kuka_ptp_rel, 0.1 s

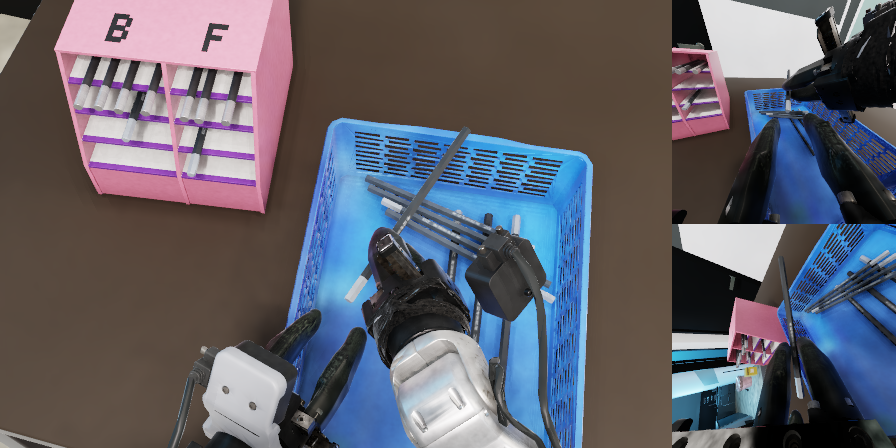R joints -30 3 25 -10 83 18 -60, 351 42 154, 76 40 -51, -15 -66 -74, 7. L joints 15 24 -23 -45 -23 26 22, 272 65 148, 96 -25 -15, -23 -96 17, 24. Camera 77 0 730, 43 14 -89, 30 -95 0

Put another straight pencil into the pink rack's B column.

R: PTP_REL {A1 -0.13, A2 0.00, A3 -0.08, A4 0.04, A5 0.05, A6 0.00, A7 -0.06}
R: GRIP(0.0)
L: PTP_REL {A1 -0.28, A2 0.11, A3 0.23, A4 0.58, A5 -0.11, A6 -0.47, A7 -0.42}
L: GRIP(24.7)
